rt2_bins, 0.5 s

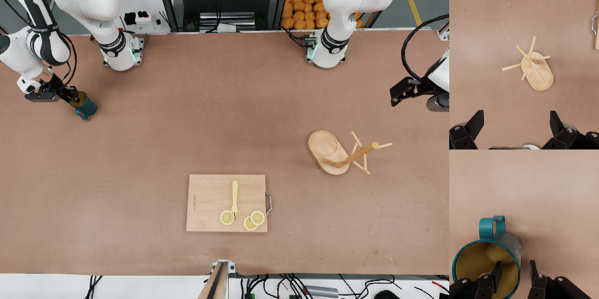R 283 -691 84, 1 6 -100, -3 -100 -6, 42. L 536 516 467, -4 6 -100, -5 -100 -5, 89. Camera 872 46 1050, -34 -3 -94, -1 100 -3

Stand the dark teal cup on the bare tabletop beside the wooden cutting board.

0 129 128 128 128 128 128 134 128 128 128 128 128 128 0
